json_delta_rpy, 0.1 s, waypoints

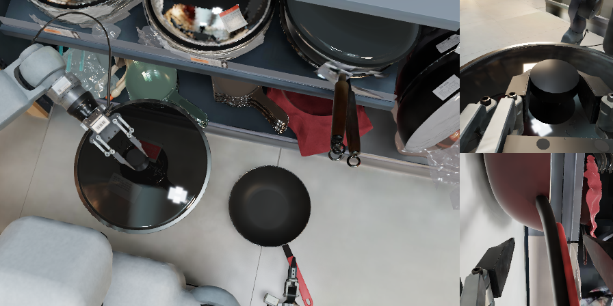R 181 -409 -76, 99 12 -7, 6 5 100, 67. L 298 31 383, -48 -83 -29, -86 52 -4, 40. Camera 90 -231 1524, 23 5 -97, 22 -98 0

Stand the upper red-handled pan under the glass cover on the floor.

{"right": {"position": {"x": -45.1, "y": 29.0, "z": -4.4}, "rotation": {"roll": -0.2, "pitch": 0.9, "yaw": 0.1}, "grip": 0.67}, "left": {"position": {"x": -5.5, "y": -12.6, "z": -52.7}, "rotation": {"roll": 0.5, "pitch": 0.2, "yaw": 5.1}, "grip": 0.00}}
